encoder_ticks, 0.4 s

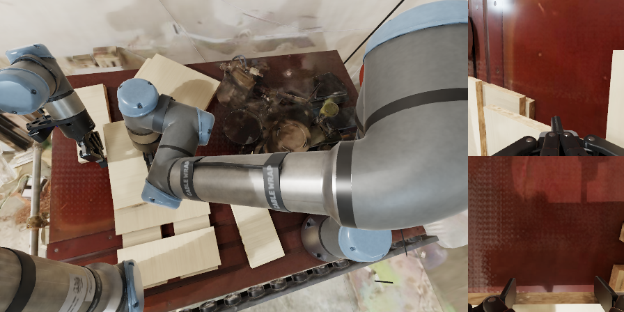R joints -26 -114 -107 -41 95 150, 365 131 59, -2 16 -99, -100 -7 0, 88. L joints -83 -104 -113 -88 87 -88, 361 262 76, -56 -12 -82, 82 6 -57, 0. Camera 88 0 747, 31 -18 -93, -23 -97 11
1754,750,834,1577,3128,3758,88,1102,861,767,1046,3041,1043,0

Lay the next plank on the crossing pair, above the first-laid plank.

1778,794,772,1609,3126,3782,88,1076,893,724,1056,3022,1027,0
